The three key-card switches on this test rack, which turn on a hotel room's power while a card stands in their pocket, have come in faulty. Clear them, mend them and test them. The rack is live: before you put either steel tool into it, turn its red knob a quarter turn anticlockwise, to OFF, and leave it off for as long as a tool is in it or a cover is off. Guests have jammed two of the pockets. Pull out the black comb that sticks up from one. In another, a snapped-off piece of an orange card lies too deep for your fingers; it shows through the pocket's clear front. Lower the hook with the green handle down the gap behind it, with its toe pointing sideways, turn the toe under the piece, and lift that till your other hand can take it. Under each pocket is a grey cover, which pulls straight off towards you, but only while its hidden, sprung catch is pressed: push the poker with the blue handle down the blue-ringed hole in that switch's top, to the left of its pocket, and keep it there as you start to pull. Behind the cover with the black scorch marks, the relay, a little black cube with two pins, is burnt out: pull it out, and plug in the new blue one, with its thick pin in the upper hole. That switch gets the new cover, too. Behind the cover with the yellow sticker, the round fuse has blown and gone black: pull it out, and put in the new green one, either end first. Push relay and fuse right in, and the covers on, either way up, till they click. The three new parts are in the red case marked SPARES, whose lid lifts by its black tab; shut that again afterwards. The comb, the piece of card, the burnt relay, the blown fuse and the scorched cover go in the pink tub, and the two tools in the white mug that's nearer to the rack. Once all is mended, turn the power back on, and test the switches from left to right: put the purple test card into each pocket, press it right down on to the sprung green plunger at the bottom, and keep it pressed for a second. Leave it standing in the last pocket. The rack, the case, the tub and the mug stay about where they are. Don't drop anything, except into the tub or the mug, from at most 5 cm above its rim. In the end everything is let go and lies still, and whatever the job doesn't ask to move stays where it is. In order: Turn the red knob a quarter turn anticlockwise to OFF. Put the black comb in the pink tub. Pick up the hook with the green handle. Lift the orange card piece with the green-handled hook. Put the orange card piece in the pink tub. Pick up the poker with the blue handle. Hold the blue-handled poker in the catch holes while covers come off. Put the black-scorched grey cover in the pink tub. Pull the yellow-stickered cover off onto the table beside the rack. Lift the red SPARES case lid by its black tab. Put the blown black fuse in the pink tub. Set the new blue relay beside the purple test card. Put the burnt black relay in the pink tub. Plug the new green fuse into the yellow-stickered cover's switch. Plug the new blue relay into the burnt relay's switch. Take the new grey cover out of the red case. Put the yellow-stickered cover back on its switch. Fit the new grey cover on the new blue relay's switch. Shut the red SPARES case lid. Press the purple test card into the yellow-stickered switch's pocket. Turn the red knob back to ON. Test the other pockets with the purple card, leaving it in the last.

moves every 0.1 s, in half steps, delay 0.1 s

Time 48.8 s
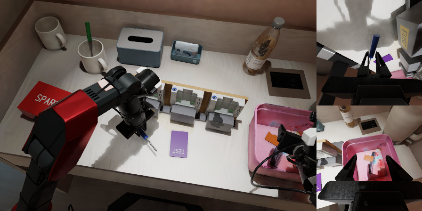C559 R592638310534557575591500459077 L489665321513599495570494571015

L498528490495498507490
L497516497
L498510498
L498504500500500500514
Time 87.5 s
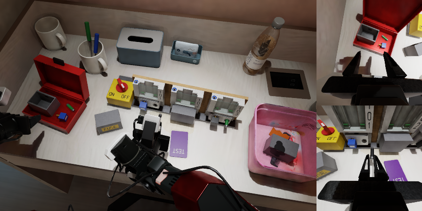C559 R503660328524542587596499474009 L409651331506573569600492500057

R589420424487504507491 L539524518479436490495
R591420422487506507491 L537528520477434491494
R591420422487506507491 L538526522475434491500
R597426429485504507491 L538526522475434489494
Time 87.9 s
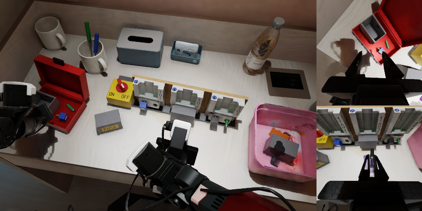C559 R522647312526553581595499470009 L416656334478583550581487557049

R604432433486506509491 L536526523475432489495
R618442449484508510491 L533526521475432491494
R625454462484506510491 L532526524475432491500
R634470484484508510491 L525520521480444492500
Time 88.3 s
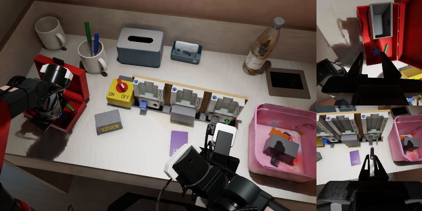C559 R542637302525564572595500467009 L422661336467592521540493591042

R639482499484510510491 L520516518482456494500
R640494513483512508491 L513508511491478498500
R638502522483512508491 L506502509
R635508525483512508491
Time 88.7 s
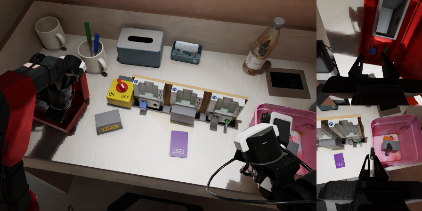C559 R565636303524573563594500465009 L424664339467594508522500598042

R633508527483512508491
R606520525487510505491
R583538520489510505491
R540554512490504502491
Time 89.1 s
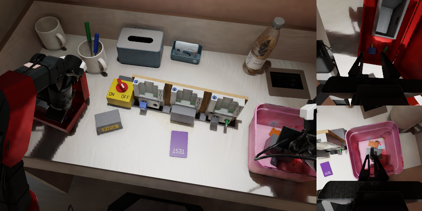C559 R587637307524579556591501459009 L424664339467594508522500597042

R517560504494502501491
R502542500496498501525
R500520498496498501525
R500504500498500500520
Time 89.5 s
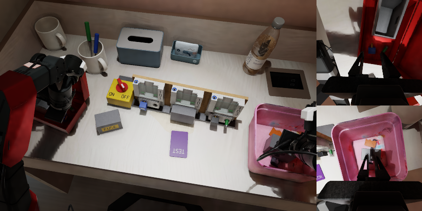C559 R591645308524581553591500458030 L424664339467594508522500597042

R500504500
R498504502
R498504502
R498504502
